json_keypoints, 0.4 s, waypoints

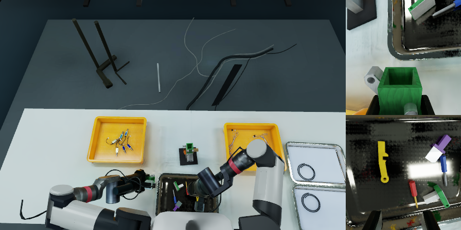R 174 -42 103, -5 19 -98, 8 98 19, 44. L 240 229 81, 31 -53 -79, -92 4 -39, 36. Camera 30 56 1309, 45 3 -89, 3 -100 -2
{"right": {"points": [179.9, -65.4, 220.7, 171.4, -73.0, 97.1, 176.5, -10.9, 109.3]}, "left": {"points": [202.1, 292.5, 175.6, 214.2, 230.6, 69.7, 265.5, 228.2, 91.8]}}

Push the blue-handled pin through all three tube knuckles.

{"right": {"points": [125.3, 30.3, 199.8, 138.5, 14.6, 79.4, 131.0, 58.5, 81.1]}, "left": {"points": [193.2, 303.3, 209.6, 233.0, 198.8, 165.0, 251.0, 204.9, 171.3]}}
